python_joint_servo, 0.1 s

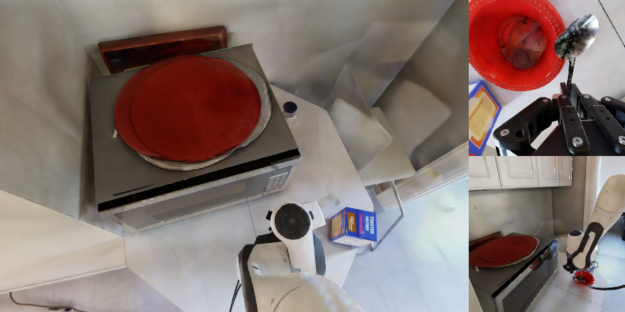R joints 34 19 -35 -145 2 170 33, 503 -51 90, 17 -17 -97, 51 86 -6, 10. Camera 344 131 923, 45 -3 -89, -7 -100 0
arm.servo_j([0.600, 0.338, -0.613, -2.526, 0.027, 2.974, 0.573])
arm.gripper.move(0.010)

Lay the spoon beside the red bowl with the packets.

arm.servo_j([0.694, 0.368, -0.630, -2.542, 0.030, 3.030, 0.660])
arm.gripper.move(0.000)
